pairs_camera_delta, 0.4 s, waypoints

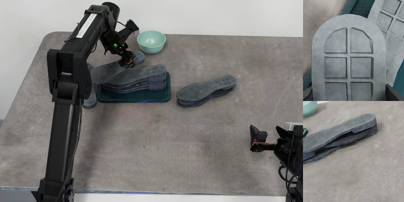R 330 82 889, -25 -50 83, 94 7 32, 88. L -82 -144 1092, 36 41 84, 49 68 -54, 52. Camera 822, 0 -68 -73

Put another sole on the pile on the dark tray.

R: position x=+0 y=+0 z=+0 | L: position x=+47 y=+8 z=-7 rotation rx=+3.8 ry=+13.8 rz=+11.7 grip=-40
